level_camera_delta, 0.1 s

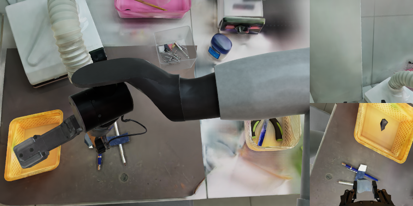R -90 753 130, -17 99 -2, -47 -6 88, 31. L -366 617 291, 19 29 94, 98 0 -20, 71. Camera 856, 6 96 26, 100 -6 0

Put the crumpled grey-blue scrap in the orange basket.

R465498487498507504469
